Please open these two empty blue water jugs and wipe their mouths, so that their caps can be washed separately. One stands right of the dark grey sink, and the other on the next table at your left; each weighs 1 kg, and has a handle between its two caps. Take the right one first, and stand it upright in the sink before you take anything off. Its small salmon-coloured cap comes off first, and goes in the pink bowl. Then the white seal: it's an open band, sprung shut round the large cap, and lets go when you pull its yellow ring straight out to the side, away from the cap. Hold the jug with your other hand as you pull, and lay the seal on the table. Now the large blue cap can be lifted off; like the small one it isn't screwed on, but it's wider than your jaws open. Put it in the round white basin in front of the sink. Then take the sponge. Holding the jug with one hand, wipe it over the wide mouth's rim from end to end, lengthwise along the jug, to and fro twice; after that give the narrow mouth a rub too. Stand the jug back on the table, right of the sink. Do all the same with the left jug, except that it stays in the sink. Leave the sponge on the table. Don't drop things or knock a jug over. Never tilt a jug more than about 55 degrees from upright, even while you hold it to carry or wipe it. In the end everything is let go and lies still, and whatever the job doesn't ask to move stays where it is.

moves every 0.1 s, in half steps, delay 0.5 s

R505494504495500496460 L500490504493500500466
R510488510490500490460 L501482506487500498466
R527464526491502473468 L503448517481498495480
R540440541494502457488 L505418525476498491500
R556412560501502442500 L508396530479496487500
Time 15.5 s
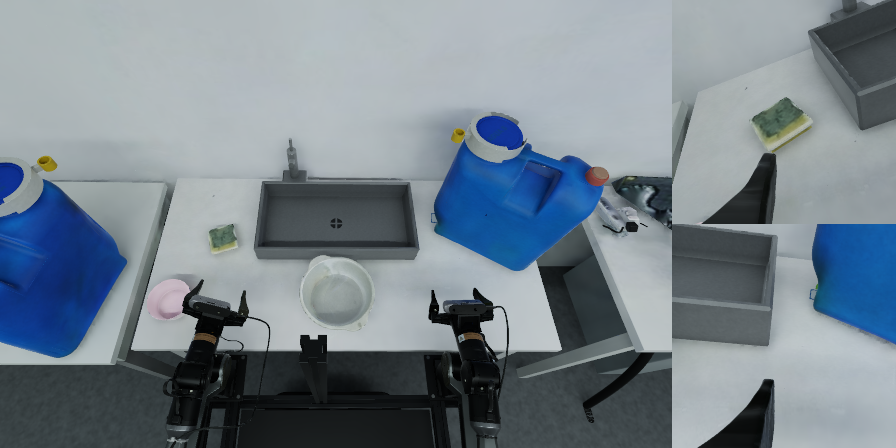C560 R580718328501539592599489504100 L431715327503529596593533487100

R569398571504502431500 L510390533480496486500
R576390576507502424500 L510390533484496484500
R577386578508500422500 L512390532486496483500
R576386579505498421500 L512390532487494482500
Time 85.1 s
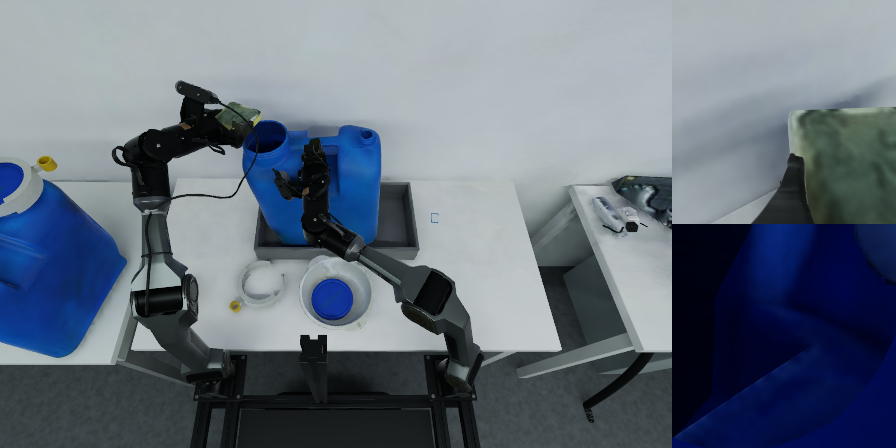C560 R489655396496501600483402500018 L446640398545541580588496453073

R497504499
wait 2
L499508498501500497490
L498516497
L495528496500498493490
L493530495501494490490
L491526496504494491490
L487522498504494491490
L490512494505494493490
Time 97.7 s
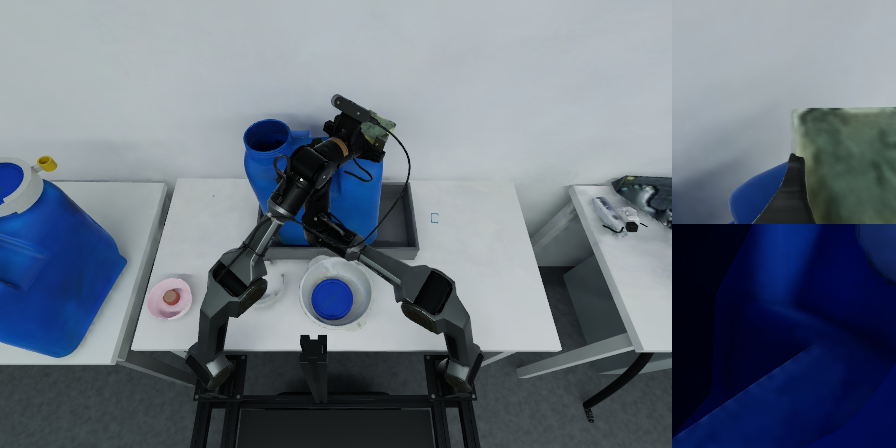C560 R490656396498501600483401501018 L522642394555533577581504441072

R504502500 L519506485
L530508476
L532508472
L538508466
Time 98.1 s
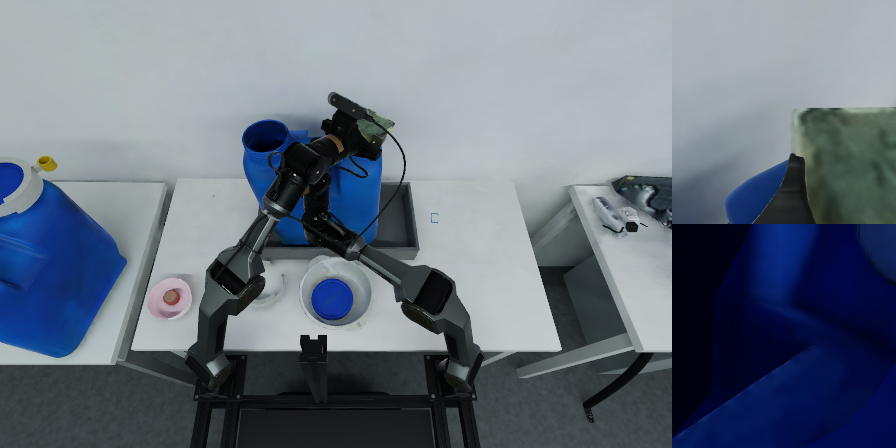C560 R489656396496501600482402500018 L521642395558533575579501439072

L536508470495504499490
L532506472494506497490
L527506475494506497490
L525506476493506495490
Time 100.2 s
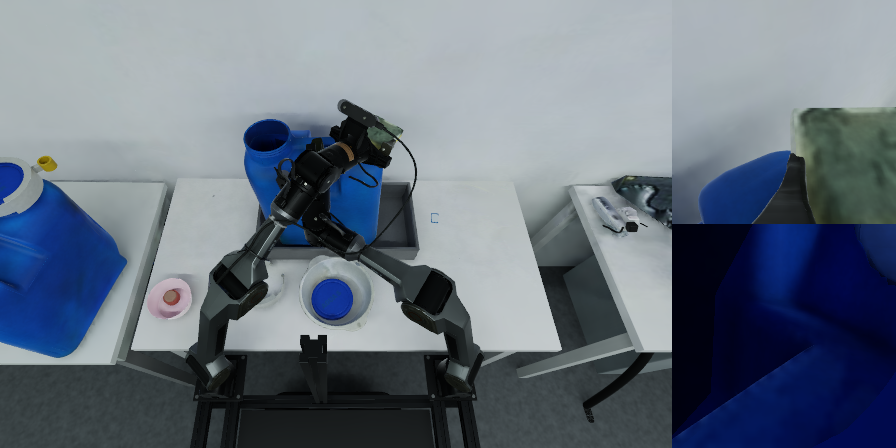C560 R490656396497501600483401501018 L525643391557534575579501439072

L497488499503500498490
L494478497506500494490
L485458486509500492490
L476438475513502490490
L454422453514504492490
L436410433515506494490
R507502500 L406408434514502496490
R507502500 L383408445514496496490
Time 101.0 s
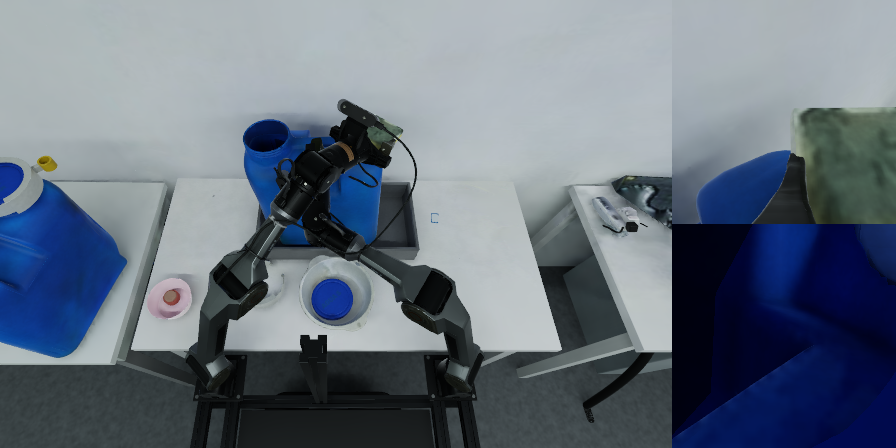C560 R490656396497501600483402501018 L525643391557533575579501439072

R507502500 L351428466510484501490
R504502500 L329452484505474504490
R504502500 L318466492501466506490
R504502500 L314470494500462507490
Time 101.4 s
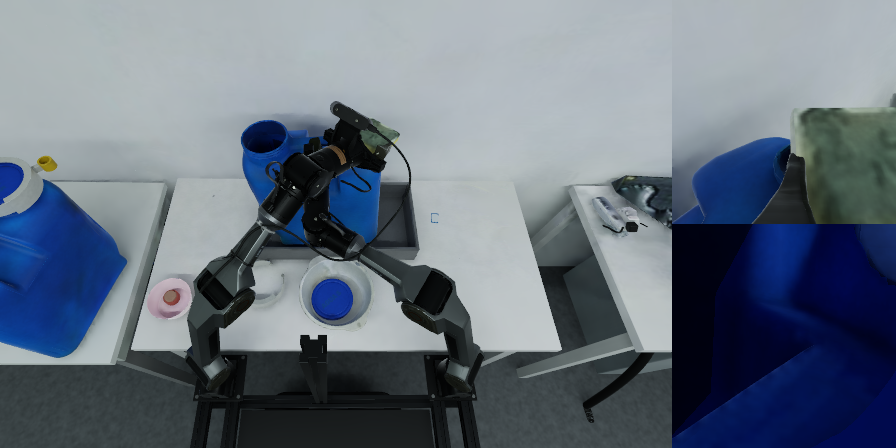C560 R489655396495501600481402500018 L521638384560533573577500437072

L313472497500460507490
L313474497501456506490
L314488494503454505490
L318500492503454505490
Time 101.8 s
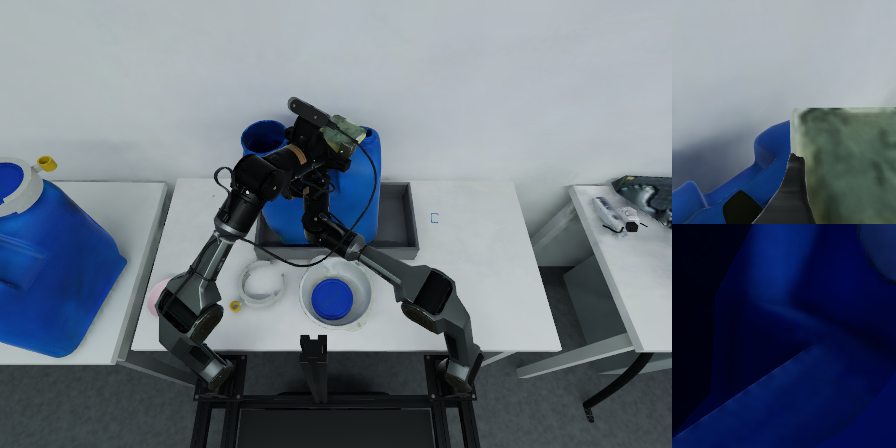C560 R489655396495501600481402500018 L500632379554535577582500443072

R500500500500500507490 L320524489506452506490
R500500500498500513490 L325540486507452505490
R498500501499500522490 L334552492512454505490
R497500499499498531490 L337554502517454506490
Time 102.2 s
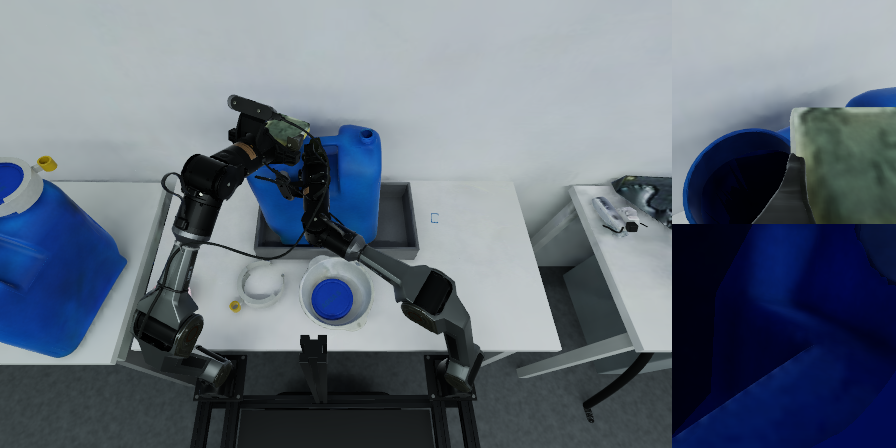C560 R489655396496501600482402500018 L472632380534541584593501462072

R493498500499498535490 L355570512518460508490
R491498501499496538490 L372590519517466506490
R488494500501494530490 L405606520518476508490
R486494499500494523490 L428614519518484508490
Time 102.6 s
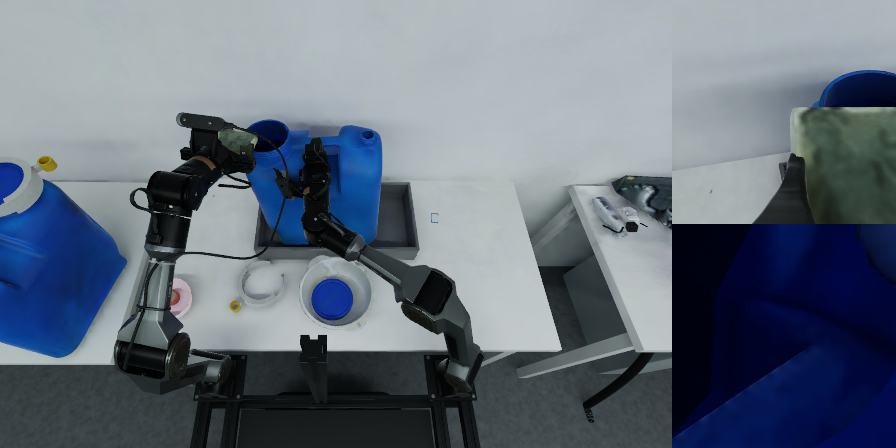C560 R490656396497501600483402500018 L444642379511547587599501487072

R486494499501494518490 L452616525518490508490
R486494499500494516490 L463616535518494508490
R486494499500494516490 L471624547517496509490
R486494499500494516490 L471630549514498508490
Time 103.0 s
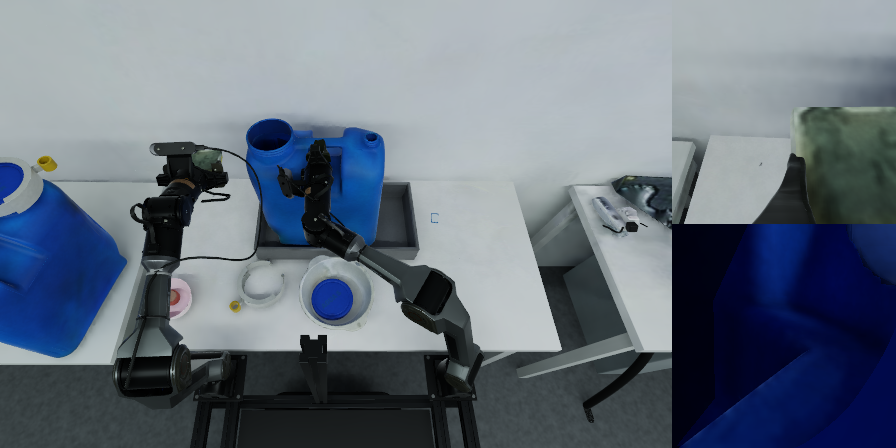C560 R491656396500501600492400501017 L423663381492548587600501509072

R486494499500494516490 L472630551514498508490
R488494500501494513490 L473628550516498507490
R490494499502494511490 L476622551516500507490
R492494498501496509490 L473616550517498509490
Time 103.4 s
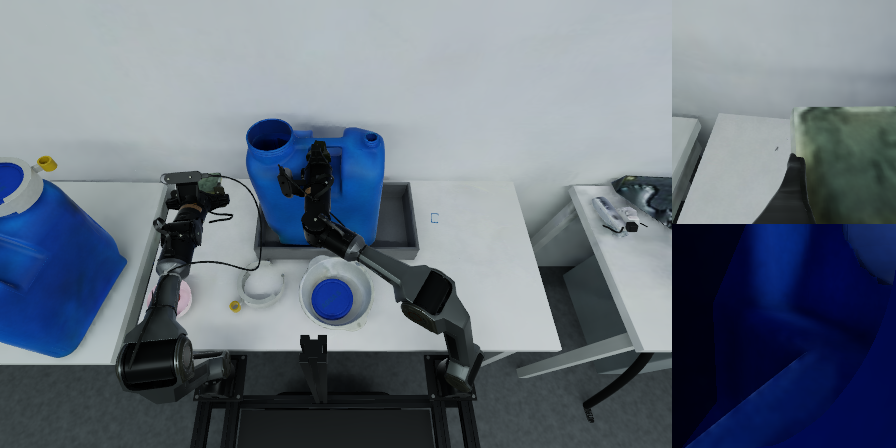C560 R491656396500501600494400501016 L417689385487546588599502513072

R495492496501496506490 L475590545518498508490
R500490496 L478566538518500508490
R500490496 L482538529517500506490
R502490496 L485518525516500507490
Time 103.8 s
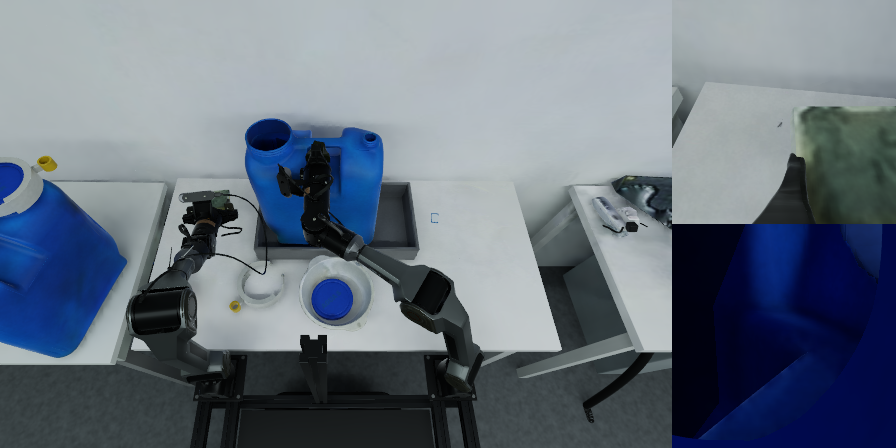C560 R491657397499501600497400501016 L414718392486547587599502515072

R504490495 L486506524516502507490
R504490495 L487502526516502507490
R502492496 L487500526517502506490
R503492498 L489496525516502507490
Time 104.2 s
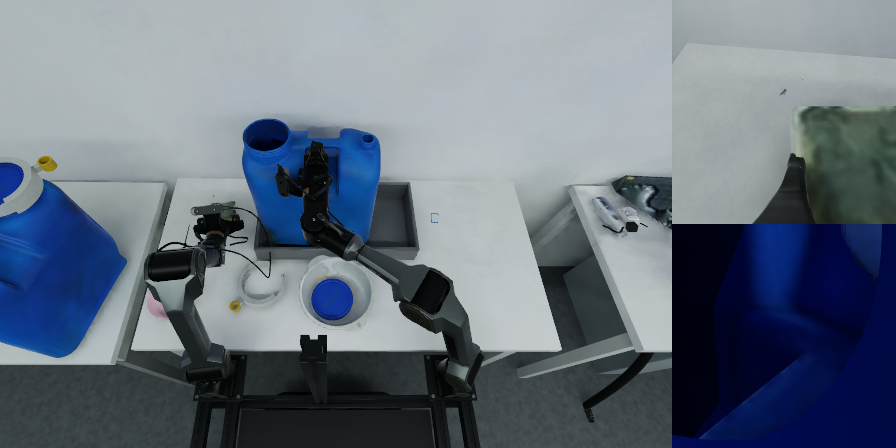C560 R489657397497502600500400502016 L412740396485546587599502515072

R503492498 L490492519512502505490
R503492498 L489488513507502505490
R502492499 L492486509507502505523
R502492499 L492484509506502506523
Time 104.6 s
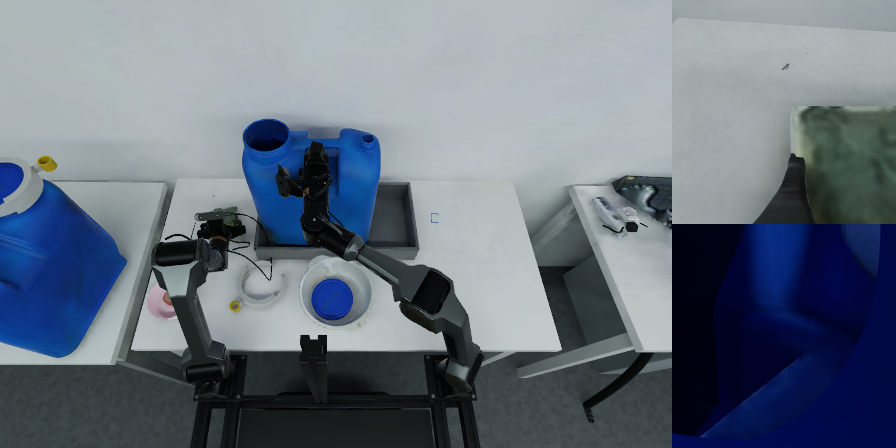C560 R489657397497502600500400502016 L412747398485545588599502516072

R502492499 L490484510507502505515
R502494499 L491476512507502505500
R502494499 L493476511507500505500
R502494499 L496480509506502503500
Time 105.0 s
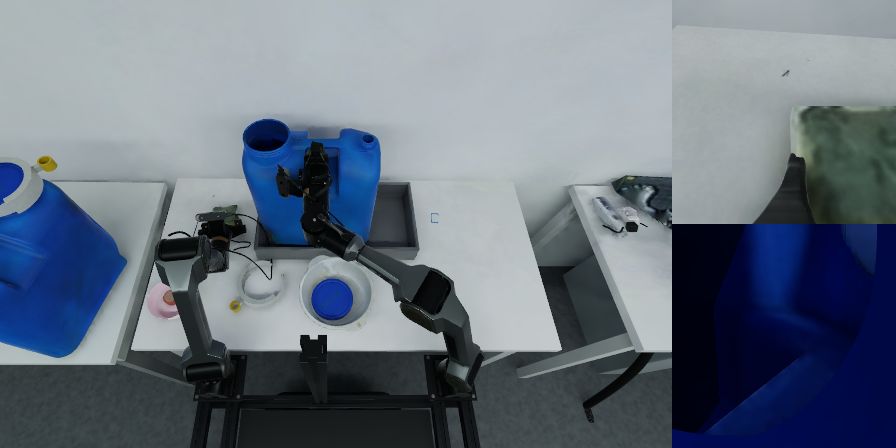C560 R489658397497502600500400502016 L412749399485542589599502516075

R502494499 L499484505506502503500
R502494499 L500478500503500501500
R502494499 L501472495
R502494499 L504454479493500500500
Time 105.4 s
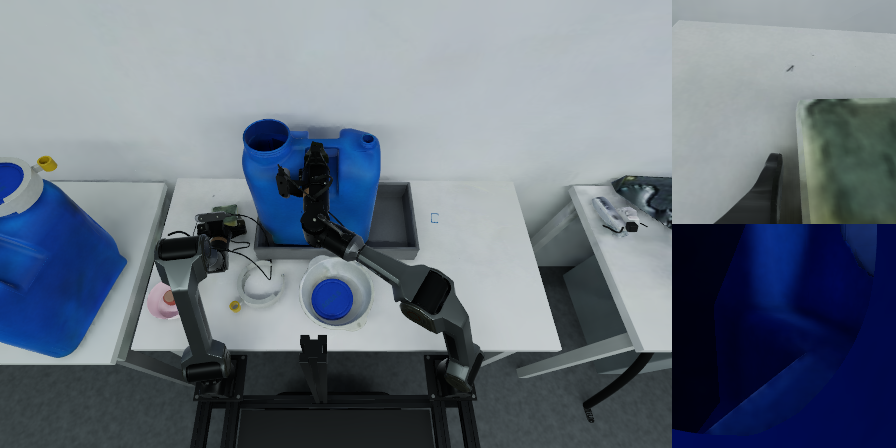C560 R489658397497502600500400502016 L411749399484542589599503516093

R502494499 L507446464485500497500
R502496499 L509442451479500496500
R502496499 L508442447479500496500
R502496499 L508460454482498497500
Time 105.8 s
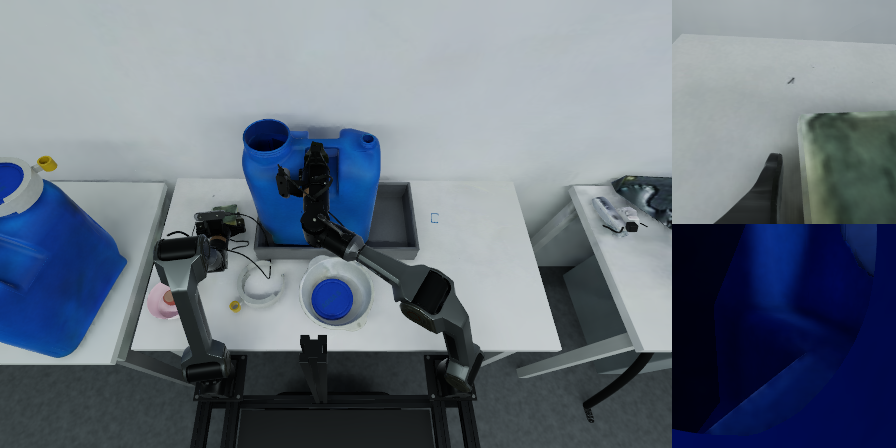C560 R489658397497502600500400502016 L410747400484540590599504515093

R502496499 L506478462485498497500
R503496501 L505498472489498497500
R503496501 L504510479491500496500
R503496501 L503514485492500498500
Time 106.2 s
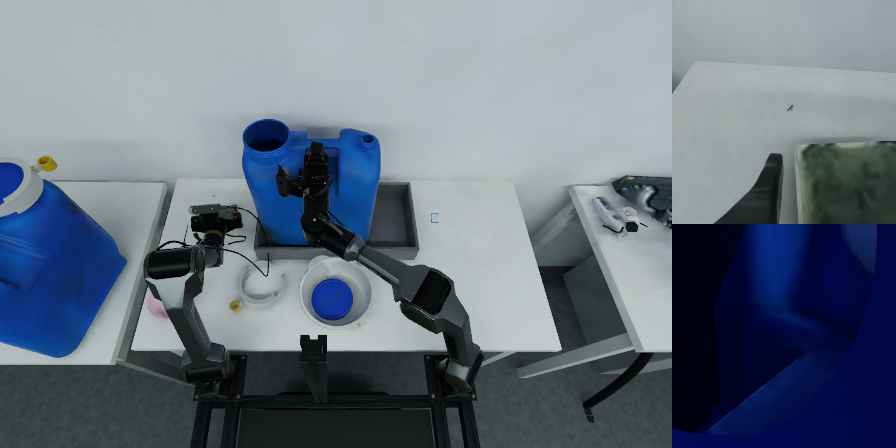C560 R489658397497502600500400502016 L411735397485542589599504515093

R503498501 L504514486492498498500
R503496501 L502512487494498497500
L503512489494498497500
L502510492
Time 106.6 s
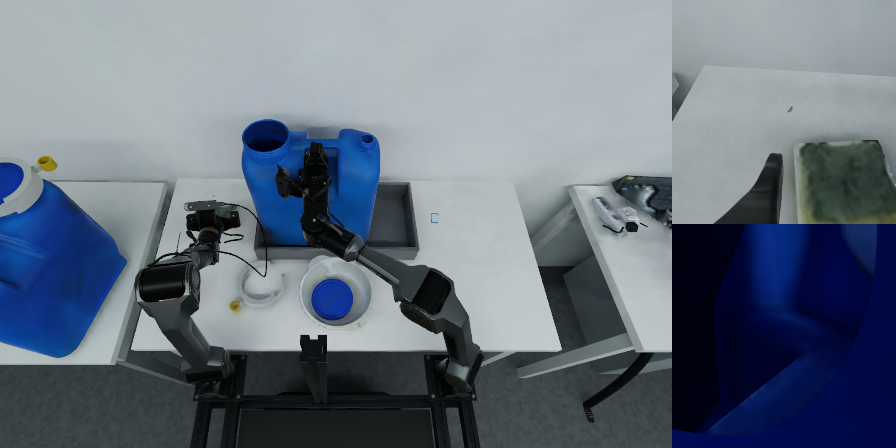C560 R489657396497502600500400502016 L411728393485546588599505515093

L503506494
L500504496
hold
hold
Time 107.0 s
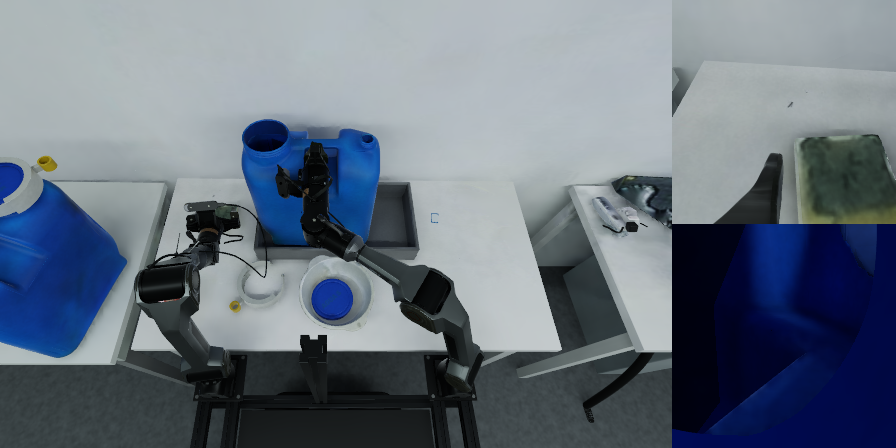C560 R489657396497502600500400502016 L411729392485547587599505515093

hold
hold
R504486500 L497494495503498498461
R506472499 L490488487504494495461
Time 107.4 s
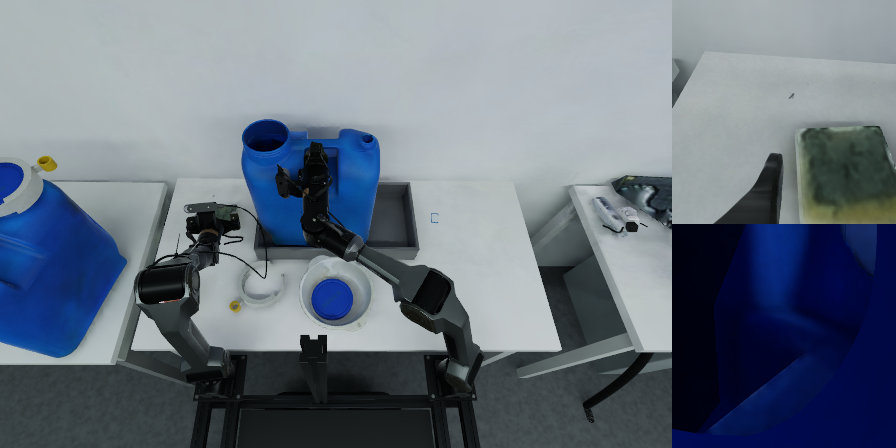C560 R489657396497502600500400502016 L411730391484549586599504515093

R512444497500498500490 L476470470510482490474
R521416497503496501490 L462454455516472484494
R536390495507496500490 L444436435525460479500
R550370494510496501490 L433424423532452475500
R581370497510496501490 L429416417538448473500
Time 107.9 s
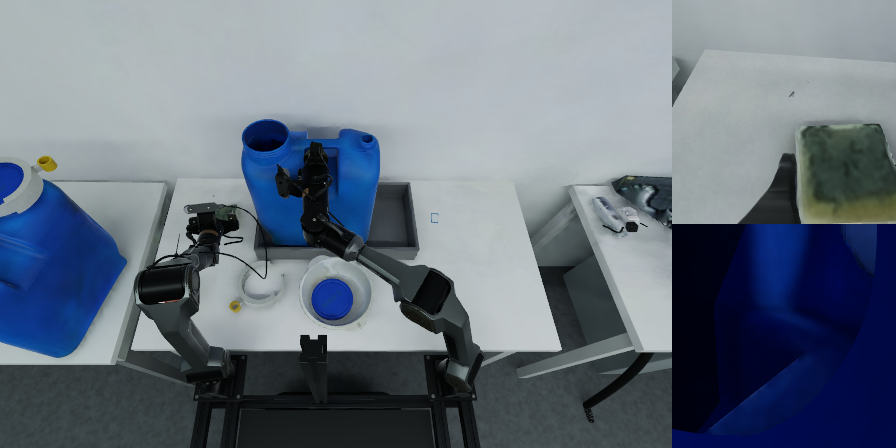C560 R489657396496503600500400503016 L411730391484550585599504516070

R607378501509496499490 L425414414540448472500
R629400504511500498490 L427414413542448473500
R638422508510502497490 L427416413545450474500
R642446510511502496490 L429418414547450477500
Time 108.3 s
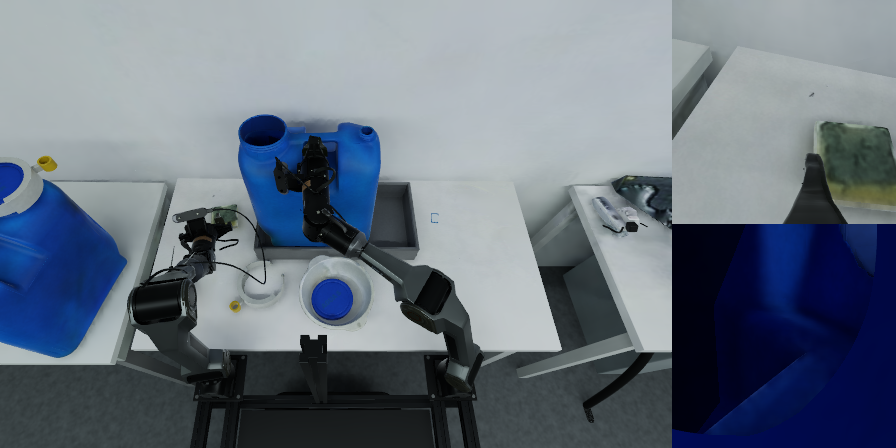C560 R489650396493505600499400505016 L406723382476545586595494530055

R638460510511502496490 L429420414549450476500
R637476506512500497490 L429418417550452478500
R639486500513500499490 L426418420551452480500
R642490498515502498490 L424420424551452480500
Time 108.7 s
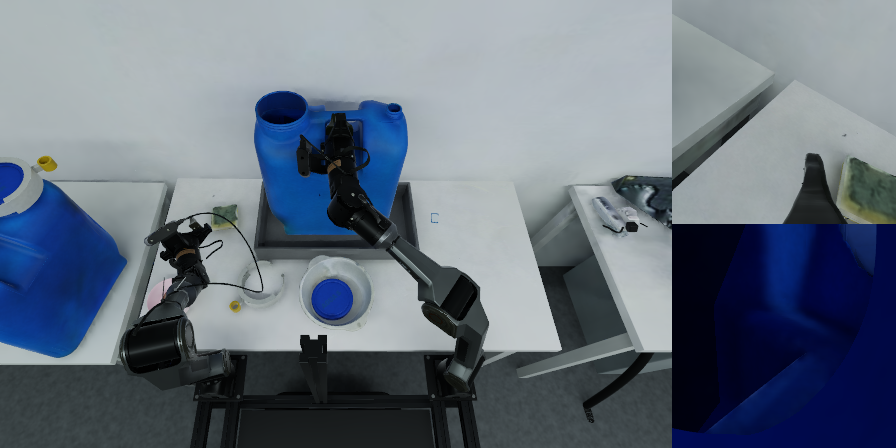C560 R504634395492503600500400503016 L396710368457532584581472552055

R645490499515504498490 L425420426552452482500
R648490500512508497490 L423418427552452482500
R651490501511510498490 L422412429553454483500
R652492500506512499490 L423412431554454485500
